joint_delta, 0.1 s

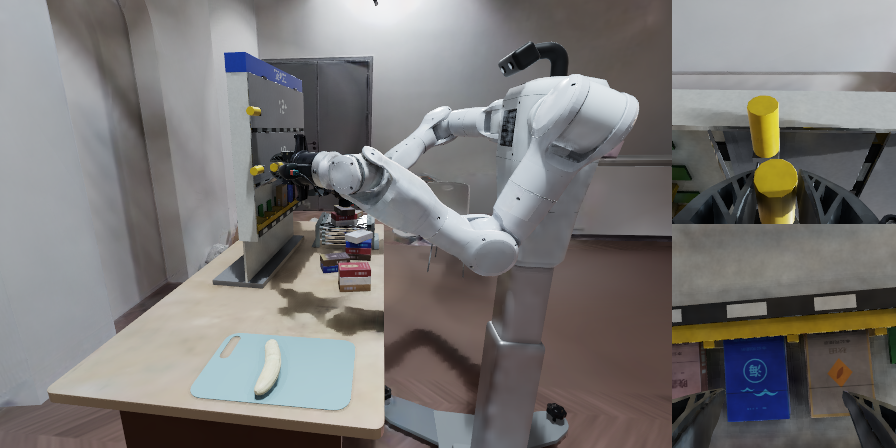R joints -2 -33 -30 -99 -80 23 39, 618 -268 233, 96 -3 -26, 6 99 8, 66. L joints 67 -97 -99 -101 -103 35 40, 609 92 356, 86 -50 -1, 0 0 100, 20. Camera 317 903 447, 17 -95 -27, -98 -17 0

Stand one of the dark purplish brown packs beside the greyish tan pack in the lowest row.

R535560508442545444504500 L500500500500500500500496
